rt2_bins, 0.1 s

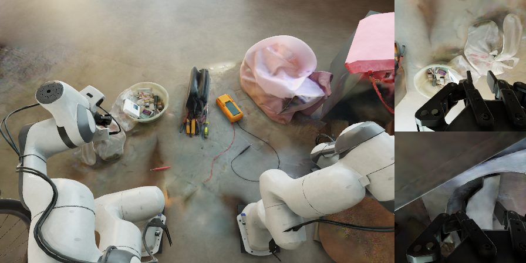R 200 -616 12, 0 0 -100, -39 92 0, 51. L 315 406 335, 26 3 -97, -15 99 0, 31. Camera -120 32 1117, 46 -1 -89, -1 -100 1

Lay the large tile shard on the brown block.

0 128 128 146 128 128 122 223 128 128 128 128 128 128 166
